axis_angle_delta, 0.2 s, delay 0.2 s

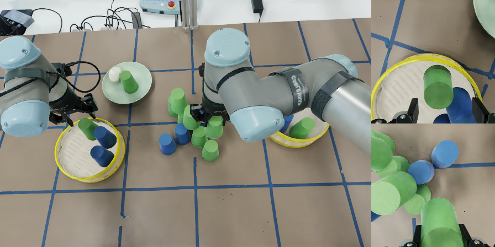R 471 -65 177, 0 -1 -100, -1 -100 1, 47. L 514 348 142, 0 1 -100, 33 -94 -1, 68. Camera 188 -5 813, 40 4 -91, -2 -100 -5

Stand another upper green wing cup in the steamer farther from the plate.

right position: 6.5 -13.4 3.4; rotation: 0.00 -0.03 -1.00 5.4; gripper: 0.8
left position: 2.5 -12.2 8.7; rotation: 0.00 0.00 -1.00 7.2; gripper: 6.8
